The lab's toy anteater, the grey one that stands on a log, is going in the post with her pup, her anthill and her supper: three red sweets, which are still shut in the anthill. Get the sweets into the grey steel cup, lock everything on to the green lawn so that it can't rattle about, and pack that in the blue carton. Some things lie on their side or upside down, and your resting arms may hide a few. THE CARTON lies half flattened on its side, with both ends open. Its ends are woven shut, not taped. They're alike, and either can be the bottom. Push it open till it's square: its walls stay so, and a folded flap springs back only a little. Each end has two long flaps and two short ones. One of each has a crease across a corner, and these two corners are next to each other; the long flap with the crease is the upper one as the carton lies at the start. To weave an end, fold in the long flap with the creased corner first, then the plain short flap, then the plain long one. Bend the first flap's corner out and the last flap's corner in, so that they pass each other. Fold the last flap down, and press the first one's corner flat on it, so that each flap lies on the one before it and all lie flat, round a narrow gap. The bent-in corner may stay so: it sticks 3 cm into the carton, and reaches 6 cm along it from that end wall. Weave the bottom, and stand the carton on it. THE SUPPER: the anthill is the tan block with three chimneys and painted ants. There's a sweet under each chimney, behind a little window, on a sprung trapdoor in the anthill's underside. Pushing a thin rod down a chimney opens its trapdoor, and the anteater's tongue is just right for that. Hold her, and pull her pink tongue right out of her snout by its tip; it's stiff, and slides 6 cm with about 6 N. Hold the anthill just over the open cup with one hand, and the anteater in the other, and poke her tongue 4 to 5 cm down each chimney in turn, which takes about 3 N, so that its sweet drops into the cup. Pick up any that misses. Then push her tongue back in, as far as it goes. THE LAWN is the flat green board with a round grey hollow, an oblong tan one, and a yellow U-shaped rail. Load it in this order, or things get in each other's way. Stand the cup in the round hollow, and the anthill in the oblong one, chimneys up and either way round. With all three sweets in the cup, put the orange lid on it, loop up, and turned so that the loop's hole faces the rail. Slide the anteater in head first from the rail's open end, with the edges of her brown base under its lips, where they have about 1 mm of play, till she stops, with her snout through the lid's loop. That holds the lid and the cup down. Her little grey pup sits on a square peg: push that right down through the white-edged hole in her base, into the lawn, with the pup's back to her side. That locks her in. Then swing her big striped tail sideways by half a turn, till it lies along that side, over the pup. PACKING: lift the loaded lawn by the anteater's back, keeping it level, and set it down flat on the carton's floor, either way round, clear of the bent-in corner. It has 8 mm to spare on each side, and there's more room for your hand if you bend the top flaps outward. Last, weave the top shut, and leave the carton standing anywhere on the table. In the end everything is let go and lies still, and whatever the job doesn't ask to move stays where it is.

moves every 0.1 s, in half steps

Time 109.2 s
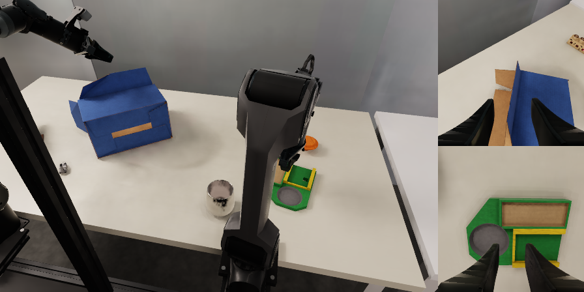C540 R546640398500600503542498591027 L419596470567564537557487419040

R542534494492496500500 L505518505511522504500
R538538497492498500500 L505520505511522504500
R533530500 L507518502507518502500
R522518505 L511522502500516502500
R514510509 L513526501497512503500
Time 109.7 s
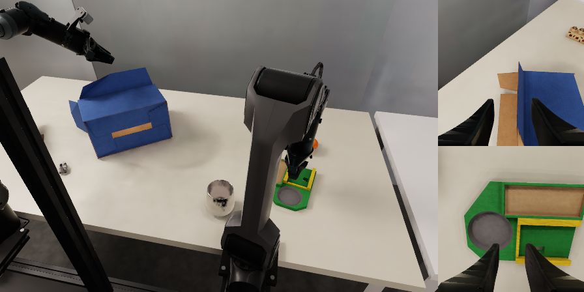C540 R551644395499600497541503591027 L419598473569562536549496413040

R511508510 L515530501495512503500
R511508510 L514530499493510504500
R511508510 L514528497493510504500
R509506510 L515528494493510504500
R509506510 L515530494493510504500
